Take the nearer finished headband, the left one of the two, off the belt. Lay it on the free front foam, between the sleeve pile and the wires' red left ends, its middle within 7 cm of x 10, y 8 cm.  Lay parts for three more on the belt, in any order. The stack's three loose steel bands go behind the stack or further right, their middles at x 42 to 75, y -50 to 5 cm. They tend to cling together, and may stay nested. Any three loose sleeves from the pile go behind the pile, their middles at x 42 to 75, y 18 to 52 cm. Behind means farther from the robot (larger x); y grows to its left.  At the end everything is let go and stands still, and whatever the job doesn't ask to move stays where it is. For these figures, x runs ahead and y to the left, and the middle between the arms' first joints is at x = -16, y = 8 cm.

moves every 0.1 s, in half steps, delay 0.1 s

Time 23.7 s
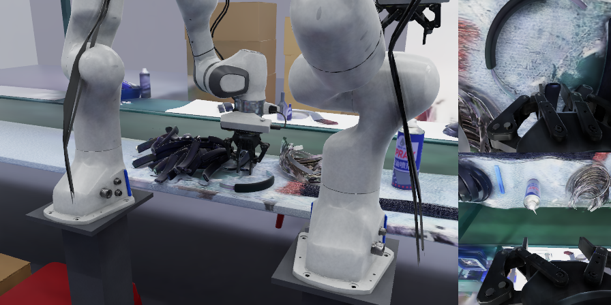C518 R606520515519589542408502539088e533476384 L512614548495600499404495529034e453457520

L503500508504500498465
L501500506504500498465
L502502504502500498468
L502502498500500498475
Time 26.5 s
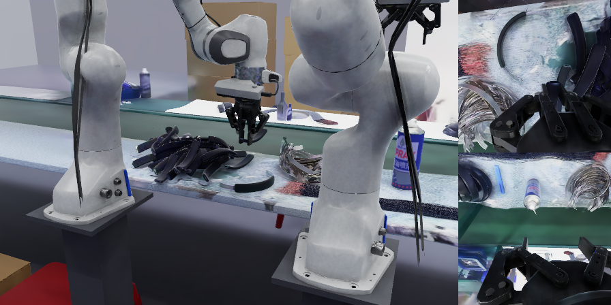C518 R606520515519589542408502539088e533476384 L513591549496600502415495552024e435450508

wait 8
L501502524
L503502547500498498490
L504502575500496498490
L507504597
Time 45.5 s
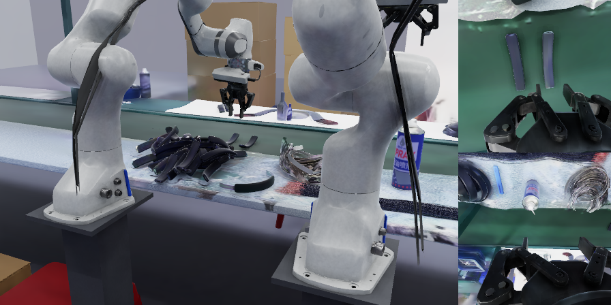C518 R604522516517590541407501537088e535474385 L506592641494600507415491551043e453471548

R433570545486488517500 L462476371507508509500
R448554536490492513500 L467482400507504507500
R447554540490492513460 L467482402508504505500
R445558542490492513460 L467480402508504505500
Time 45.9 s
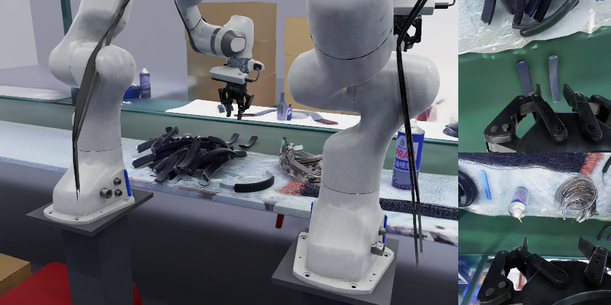C518 R597530520510593536405498531086e540470388 L505591629492599508417489555043e450464540

R436564547488492515460 L466480392508504505500
R447554540490494513460 L470482408508502505500
R447556542490494513465 L471480404508504505500
R443558546490494515475 L471482400508504505500
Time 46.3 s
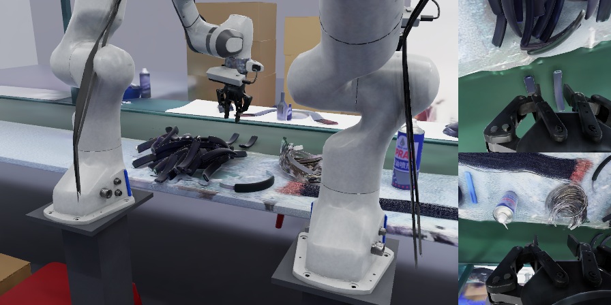C518 R589538525503595531404495526051e545465393 L503590618491599510419487557043e447459534

R436562549488492515484 L470482392508506505500
R447550542490494513494 L474484409508504503500
R447552544489494513500 L474484405508504503500
R444552548489492513500 L475484401508506503500
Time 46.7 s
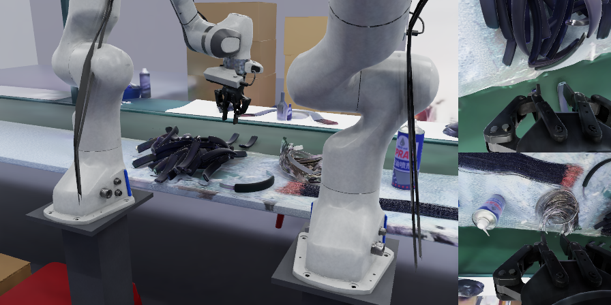C518 R581547530495597525403489522030e551458401 L501589605490599512422485560043e443455526

R438556553488490515500 L474486390508506503500
R448546547490492513500 L476486407508504503500
R448552547489492513500 L474486405508506503500
R446556546489490513500 L475486403510506503500
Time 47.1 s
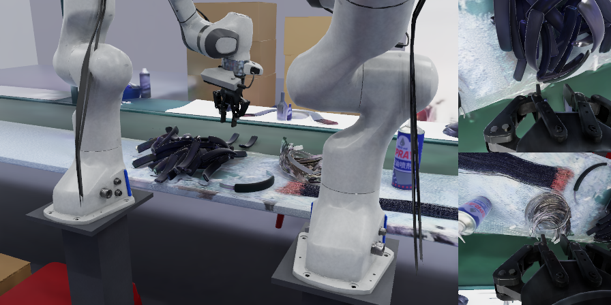C518 R573554535489597520403485518030e555454411 L500588593489599513424483563043e438452520

R440562550488488515500 L474488394510506503500
R451550543490490513500 L476490411510504501500
R453558541489488513500 L474490409510506501500
R451564539488488515500 L472490406510506501500
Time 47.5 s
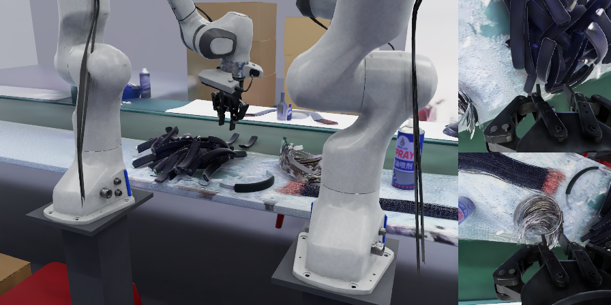C518 R566561538483597514403481515030e558450421 L499588583489598515426481565043e434450514

R445572538488486517500 L471492396510508501500
R458560534490490513500 L475492415508506501500
R462564530491490511500 L473492414510506501500
R465562526491490511500 L472492422510504501500
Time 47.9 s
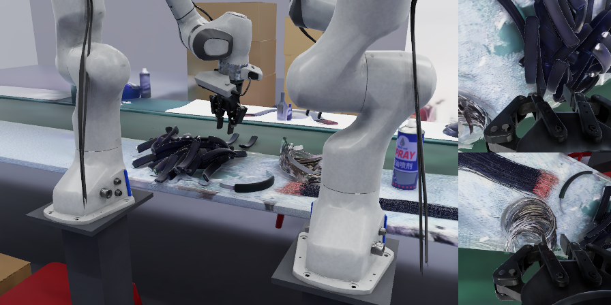C518 R559570542476597507404475511030e560448434 L497588571488598517429480568043e430449509

R465560522490490513500 L472492422510504501500
R469556521493492511500 L474494429510504501500
R476546519495494509500 L474492441510504501500
R480540518495494508500 L475494451508502501500
